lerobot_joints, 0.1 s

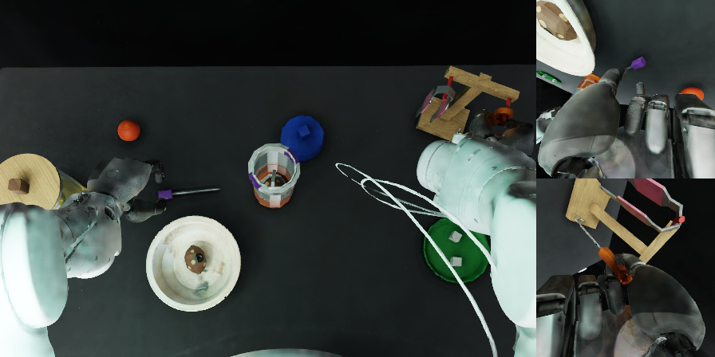R joints 125 -1 -96 90 102 -49 17, 540 -386 146, 69 -8 -72, 37 89 26, 13, tips -47 -82 195, -47 -105 196, -26 -72 102, -8 -80 92, 10 -87 83. L joints 120 -9 -97 100 -7 -50 19, 450 216 54, 4 -25 -97, 99 15 0, 31, tips -45 77 193, -44 115 193, -23 77 100, -6 82 91, 13 89 80. Camera 243 18 951, 24 -1 -97, -3 -100 0
{"right_j1.pos": 125.3, "right_j2.pos": -1.4, "right_j3.pos": -95.6, "right_j4.pos": 90.3, "right_j5.pos": 102.0, "right_j6.pos": -49.1, "right_j7.pos": 16.5, "right_grip.pos": 14, "right_thumb_x.pos": -47.5, "right_thumb_y.pos": -81.7, "right_thumb_z.pos": 194.7, "right_index_x.pos": -47.1, "right_index_y.pos": -105.1, "right_index_z.pos": 196.3, "right_middle_x.pos": -26.0, "right_middle_y.pos": -71.7, "right_middle_z.pos": 102.3, "right_ring_x.pos": -8.1, "right_ring_y.pos": -79.8, "right_ring_z.pos": 91.7, "right_little_x.pos": 9.8, "right_little_y.pos": -87.2, "right_little_z.pos": 82.9, "left_j1.pos": 119.6, "left_j2.pos": -8.6, "left_j3.pos": -96.8, "left_j4.pos": 100.0, "left_j5.pos": -7.0, "left_j6.pos": -49.5, "left_j7.pos": 18.5, "left_grip.pos": 31, "left_thumb_x.pos": -45.5, "left_thumb_y.pos": 77.1, "left_thumb_z.pos": 193.4, "left_index_x.pos": -44.2, "left_index_y.pos": 115.5, "left_index_z.pos": 192.7, "left_middle_x.pos": -23.0, "left_middle_y.pos": 77.2, "left_middle_z.pos": 100.2, "left_ring_x.pos": -5.6, "left_ring_y.pos": 82.4, "left_ring_z.pos": 90.6, "left_little_x.pos": 13.3, "left_little_y.pos": 88.8, "left_little_z.pos": 80.2}

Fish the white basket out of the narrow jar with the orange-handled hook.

{"right_j1.pos": 126.1, "right_j2.pos": -1.3, "right_j3.pos": -95.5, "right_j4.pos": 91.1, "right_j5.pos": 102.1, "right_j6.pos": -49.2, "right_j7.pos": 16.5, "right_grip.pos": 0, "right_thumb_x.pos": -47.5, "right_thumb_y.pos": -81.7, "right_thumb_z.pos": 194.7, "right_index_x.pos": -47.1, "right_index_y.pos": -105.2, "right_index_z.pos": 196.3, "right_middle_x.pos": -26.0, "right_middle_y.pos": -71.7, "right_middle_z.pos": 102.3, "right_ring_x.pos": -8.2, "right_ring_y.pos": -79.9, "right_ring_z.pos": 91.6, "right_little_x.pos": 9.8, "right_little_y.pos": -87.2, "right_little_z.pos": 82.9, "left_j1.pos": 119.6, "left_j2.pos": -8.6, "left_j3.pos": -96.8, "left_j4.pos": 100.0, "left_j5.pos": -7.0, "left_j6.pos": -49.5, "left_j7.pos": 18.5, "left_grip.pos": 33, "left_thumb_x.pos": -45.4, "left_thumb_y.pos": 77.4, "left_thumb_z.pos": 193.3, "left_index_x.pos": -44.2, "left_index_y.pos": 115.3, "left_index_z.pos": 192.7, "left_middle_x.pos": -23.0, "left_middle_y.pos": 77.3, "left_middle_z.pos": 100.1, "left_ring_x.pos": -5.7, "left_ring_y.pos": 82.4, "left_ring_z.pos": 90.5, "left_little_x.pos": 13.3, "left_little_y.pos": 88.8, "left_little_z.pos": 80.2}
